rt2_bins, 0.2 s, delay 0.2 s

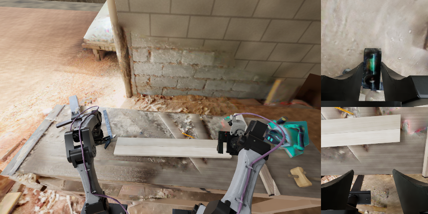R 279 -359 250, 56 0 -83, 0 -100 0, 86. L 378 393 19, -17 33 -93, 88 48 0, 37. Camera -48 -34 894, 67 3 -75, 7 -100 3

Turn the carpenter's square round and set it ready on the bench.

0 128 128 128 128 128 128 0 128 128 128 128 128 128 255
